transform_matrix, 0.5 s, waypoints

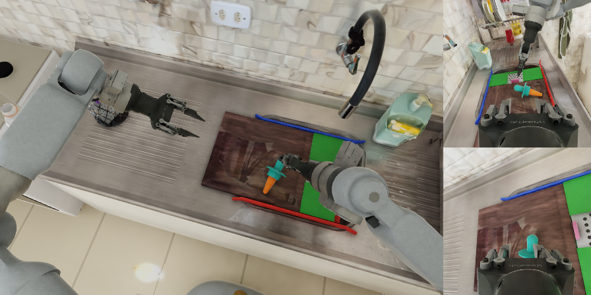R 521 8 248, 44 39 -81, -6 -88 -46, 41. L 504 256 357, 6 -87 -49, -98 3 -18, 45. Camera 173 102 1025, 40 11 -91, 27 -96 0
right matrix: 0.895 -0.063 0.442 0.521 -0.255 -0.885 0.390 0.008 0.367 -0.462 -0.808 0.248; gripper: 0.041
left matrix: -0.169 -0.984 0.063 0.504 -0.495 0.030 -0.868 0.256 0.852 -0.178 -0.492 0.357; gripper: 0.045

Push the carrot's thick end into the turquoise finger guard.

right matrix: 0.895 -0.064 0.442 0.521 -0.254 -0.887 0.386 0.006 0.367 -0.458 -0.810 0.247; gripper: 0.042
left matrix: -0.169 -0.984 0.063 0.504 -0.496 0.029 -0.868 0.256 0.852 -0.178 -0.493 0.356; gripper: 0.046
